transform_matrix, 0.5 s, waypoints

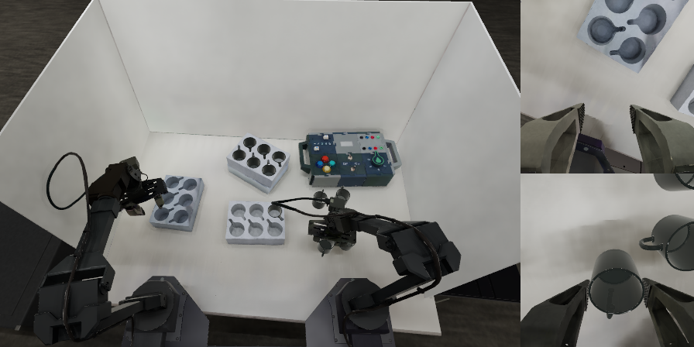R 209 -233 76, 0 0 -100, -23 -97 0, 50. L 263 323 242, 1 -1 -100, 39 -92 1, 46. Camera -104 -24 1030, 53 2 -85, 0 -100 -2
right matrix: 0.972 -0.234 -0.001 0.209 -0.234 -0.972 0.002 -0.233 -0.001 -0.002 -1.000 0.076; gripper: 0.050
left matrix: 0.921 0.389 0.008 0.263 0.389 -0.921 -0.006 0.323 0.005 0.009 -1.000 0.242; gripper: 0.046

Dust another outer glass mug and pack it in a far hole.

right matrix: 0.891 -0.134 0.434 0.289 -0.205 -0.971 0.122 -0.214 0.405 -0.198 -0.893 0.146; gripper: 0.036
left matrix: 0.921 0.391 0.002 0.263 0.391 -0.921 -0.001 0.324 0.002 0.002 -1.000 0.242
